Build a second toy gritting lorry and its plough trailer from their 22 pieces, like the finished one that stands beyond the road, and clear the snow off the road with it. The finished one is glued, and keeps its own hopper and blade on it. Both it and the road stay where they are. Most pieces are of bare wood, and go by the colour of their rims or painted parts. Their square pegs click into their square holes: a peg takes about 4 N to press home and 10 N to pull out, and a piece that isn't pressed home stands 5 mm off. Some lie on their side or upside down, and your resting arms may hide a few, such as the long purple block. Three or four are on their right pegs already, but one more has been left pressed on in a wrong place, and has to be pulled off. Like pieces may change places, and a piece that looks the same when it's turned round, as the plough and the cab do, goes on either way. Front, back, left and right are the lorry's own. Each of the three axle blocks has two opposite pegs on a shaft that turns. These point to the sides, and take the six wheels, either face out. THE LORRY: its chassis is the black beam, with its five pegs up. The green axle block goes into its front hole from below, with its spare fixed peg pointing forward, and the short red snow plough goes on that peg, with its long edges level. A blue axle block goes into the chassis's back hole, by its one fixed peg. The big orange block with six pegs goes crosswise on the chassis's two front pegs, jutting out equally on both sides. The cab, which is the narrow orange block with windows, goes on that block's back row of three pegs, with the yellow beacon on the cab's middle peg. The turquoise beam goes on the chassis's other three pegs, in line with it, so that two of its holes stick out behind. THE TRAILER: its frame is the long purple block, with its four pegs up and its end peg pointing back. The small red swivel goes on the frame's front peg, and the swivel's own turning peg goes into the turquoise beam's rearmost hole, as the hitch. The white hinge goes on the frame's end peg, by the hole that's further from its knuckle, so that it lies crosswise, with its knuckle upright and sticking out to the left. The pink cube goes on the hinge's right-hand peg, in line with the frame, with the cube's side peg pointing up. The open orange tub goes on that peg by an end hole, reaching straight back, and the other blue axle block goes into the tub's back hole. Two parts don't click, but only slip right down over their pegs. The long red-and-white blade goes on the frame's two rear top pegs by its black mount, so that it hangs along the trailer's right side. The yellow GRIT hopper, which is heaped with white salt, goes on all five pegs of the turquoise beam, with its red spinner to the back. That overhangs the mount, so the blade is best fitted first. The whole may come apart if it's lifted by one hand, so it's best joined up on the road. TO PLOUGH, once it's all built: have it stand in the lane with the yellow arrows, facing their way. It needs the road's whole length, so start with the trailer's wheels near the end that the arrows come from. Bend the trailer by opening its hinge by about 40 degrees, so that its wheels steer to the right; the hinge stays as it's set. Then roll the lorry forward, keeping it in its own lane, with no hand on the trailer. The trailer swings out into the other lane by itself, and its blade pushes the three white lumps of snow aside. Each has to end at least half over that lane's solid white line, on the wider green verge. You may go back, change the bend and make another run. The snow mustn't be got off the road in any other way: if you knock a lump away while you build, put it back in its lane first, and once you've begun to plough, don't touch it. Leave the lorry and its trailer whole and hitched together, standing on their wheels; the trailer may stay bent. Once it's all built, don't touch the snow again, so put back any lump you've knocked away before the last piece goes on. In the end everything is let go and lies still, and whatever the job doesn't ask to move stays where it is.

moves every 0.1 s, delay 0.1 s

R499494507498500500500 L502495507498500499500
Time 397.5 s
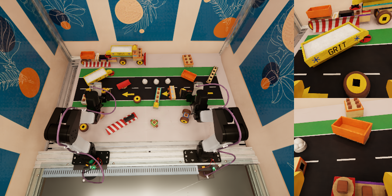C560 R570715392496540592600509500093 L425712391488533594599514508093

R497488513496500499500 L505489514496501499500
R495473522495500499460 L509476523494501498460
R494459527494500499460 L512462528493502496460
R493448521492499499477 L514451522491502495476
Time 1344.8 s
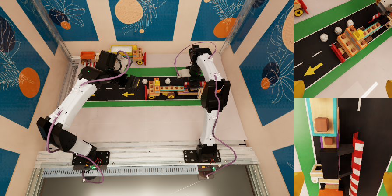C560 R569708400502600502495498600092 L478666380551573546579481442092

R500495498 L486516515497510502500
R499495498 L484516514497511502500
R499495498 L477517522498511502500
R499496498 L484515515497509501500
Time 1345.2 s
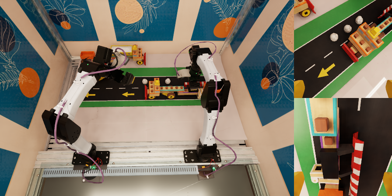C560 R569708400502600502495498600092 L471671388549575544577486438092

R500496499 L484517511497510500500
R499495498 L482516511497511499500
R499495498 L475517517498510499500
R499496498 L481515512497508499500
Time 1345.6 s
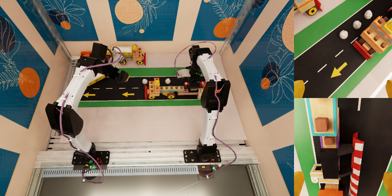C560 R569708400502600502495498600092 L463676395548577541574489434092

R499496499 L482517509497509498500
R500495498 L481516508497510497500
R500496498 L473518513497510497500
R499496498 L479516509497508496500
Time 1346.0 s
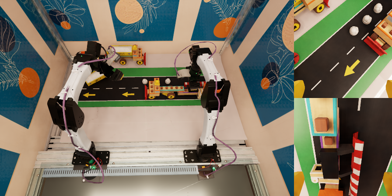C560 R569708400502600502495498600092 L455680401547579540571492430092

R499495499 L480517506497508496500
R499495499 L480517504497509495500
R500495498 L473519508498509495500
R499496499 L479516505497507494500
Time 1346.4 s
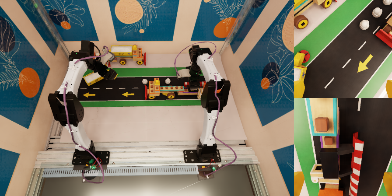C560 R569708400502600502495498600092 L446685406548579538568495427092

R499496499 L479517502497508494500
R499496499 L479516501498509493500
R499496498 L472518504499508492500
R499496499 L478517500497506492500
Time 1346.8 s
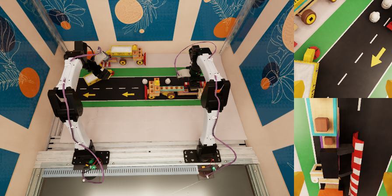C560 R569708400502600502495498600092 L436690410549579537564496423092

R499496499 L478517498498506492500
R500496499 L479516498499507492500
R500496499 L473518500500508491500
R499496498 L478515498499506491500
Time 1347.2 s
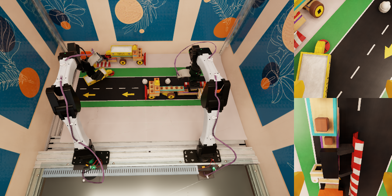C560 R569708400502600502495498600092 L426695413550578538561499421092

R499496499 L478517495498506490500
R499496499 L479516493499506490500
R499496498 L473518495501506489500
R499496499 L479516493499504489500
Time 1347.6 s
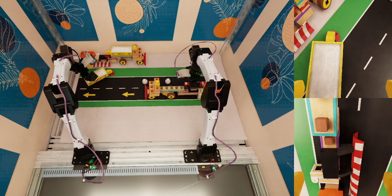C560 R569708400502600502495498600092 L416700414552577538558501419092

R500496499 L478517492500504489500
R500496499 L479515492501505489500
R499496499 L476516492502505488500
R499496499 L474518491502504488500
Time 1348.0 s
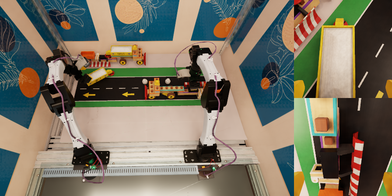C560 R569708400502600502495498600092 L405705415553575540556504417092

R499496499 L479518489501503488500
R499496498 L487515489501504488500
R499496499 L496508491500503488500
R500497499 L504509494500502488500
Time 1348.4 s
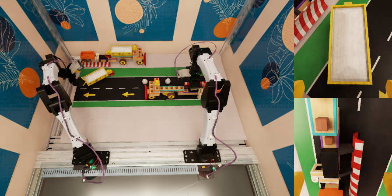C560 R569708400502600502495498600092 L396710415555573541554506416092

R500497499 L509510495499501488500
R500498499 L511512496498501488500
R499498499 L511513496498501489500
R499498499 L512516496497501489500
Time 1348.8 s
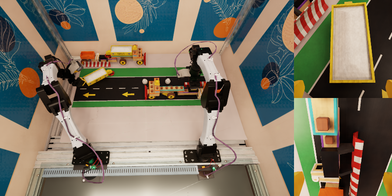C560 R569708400502600502495498600092 L396711415556572541554507416092

L514516496497500489500
L515518496497500489500
L515516496496500489500
L515512497497500489500
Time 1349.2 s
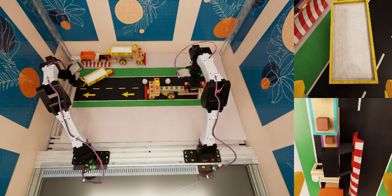C560 R569707400502600502495498600092 L396713415556572542553507416092

L515511497496500489500
R500502499 L514511496496500488500
R500503499 L513512494495499488500
R499504500 L513511494495499488500
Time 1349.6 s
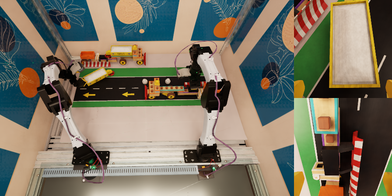C560 R569706399502600502495498600092 L397713416556572542553508415092

R499504500 L513510494496499488500
R499504500 L513510494495499488500
R500504500 L513510494495499488500
R500504500 L513509494495499488500
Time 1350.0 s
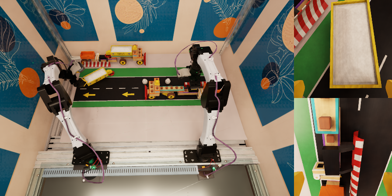C560 R569706399502600502495498600092 L397714416556572542553509416092

R500504500 L513509493495499488500
R500504500 L513510493495499488500
R499504500 L513510493495499488500
R499504500 L513510493495499488500
R499504500 L513510493495499488500
R500504500 L513510493495499488500
R500504500 L511508494496499489500
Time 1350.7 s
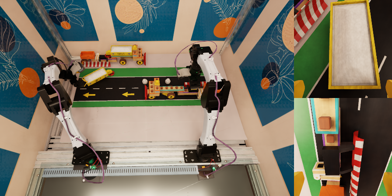C560 R569706399502600502496498600092 L398715416558571541554506416092

R500504500 L509504497497500492500
R499503500 L506501498499500495500
R499504500 L504498499500500497500
R500503500 L503497499
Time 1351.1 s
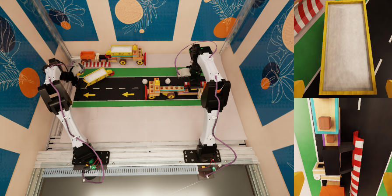C560 R569706399502600502496498600092 L399717415561569540554501416092

R500503500 L503497499
R500503500 L503497499
R499503500 L503497499
R499503500 L503497499
R500503500 L503496500
R500503500 L502496500
R500503501 L502496500
R499503500 L502496500
R500503500 L502496500
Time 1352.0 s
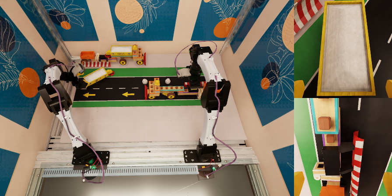C560 R569707399502600501496499600092 L399717415561568540554500416092

R500502500 L502496500
R500502500 L502496500
R499502500 L505500502
R499502500 L508504504
R499502500 L509506505
R500502500 L508505505
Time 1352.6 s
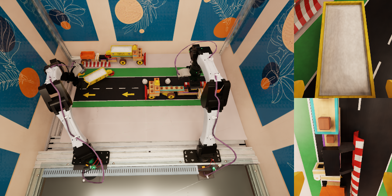C560 R569707399502600501496499600092 L402718415562568539554500416092

R500502500 L507506507
R500502500 L507508507
R500502500 L509510508
R500502500 L509511508
